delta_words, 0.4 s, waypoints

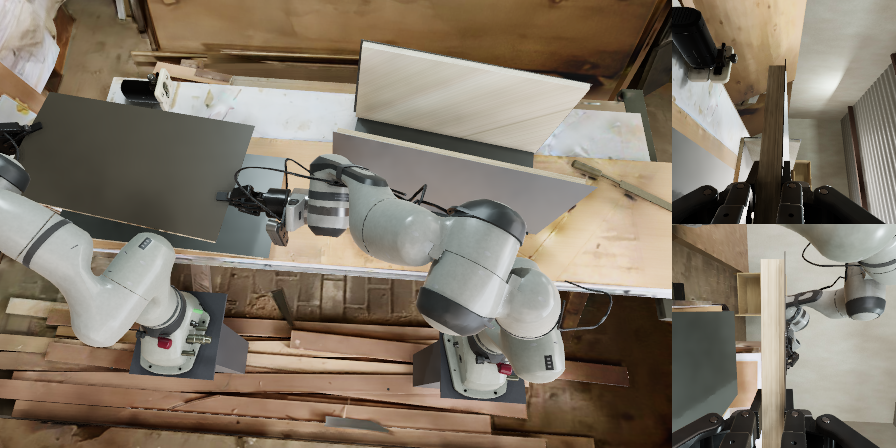R -265 1015 470, -99 4 11, -4 -100 0, 20. L -792 1052 693, 88 -4 48, -5 -100 1, 20. Camera 1274, 1 93 37, 100 -2 0

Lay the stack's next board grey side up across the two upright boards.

R right 50 up 127 away 5 ccw 1 tipleft 1 close 19 L right 45 up 152 tipaway 1 cw 5 tipleft 1 close 20
